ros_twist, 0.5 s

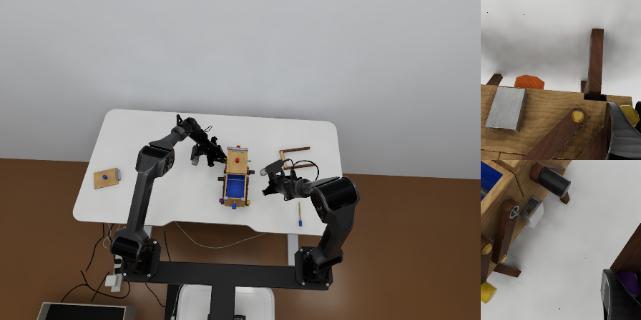R 310 -164 153, 47 23 -85, 52 -85 5, 16. L 434 50 96, -8 -62 -78, 100 -1 -9, 16. Camera -146 -27 1200, 47 0 -89, 5 -100 2

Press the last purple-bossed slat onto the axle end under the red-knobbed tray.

right_twist: {linear: {x: 0.142, y: 0.061, z: -0.033}, angular: {x: -0.12, y: -0.73, z: 1.17}}
right_gripper: {position: 0.000}
left_twist: {linear: {x: 0.000, y: 0.000, z: 0.000}, angular: {x: 0.00, y: 0.00, z: 0.00}}
left_gripper: {position: 0.000}
